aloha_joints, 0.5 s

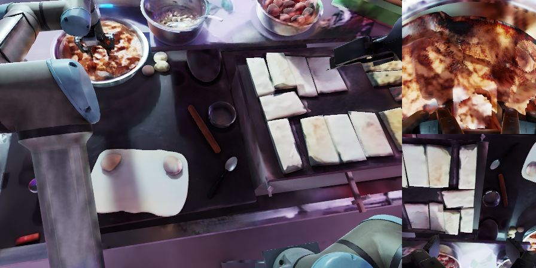R joints -70 -54 -113 -77 81 17, 376 -362 713, 45 1 -89, -2 100 0, 88. L joints -87 -153 -47 -70 90 -1, 854 220 273, 0 1 -100, -9 100 1, 56. Camera 89 2 1056, 43 -14 -89, -15 -99 8
[-1.515, -2.666, -0.822, -1.228, 1.567, -0.024, 0.64, -1.227, -0.941, -1.973, -1.351, 1.417, 0.297, 1.00]

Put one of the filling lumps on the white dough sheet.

[-1.515, -2.673, -0.823, -1.221, 1.568, -0.024, 0.63, -1.227, -0.941, -1.973, -1.351, 1.417, 0.297, 1.00]
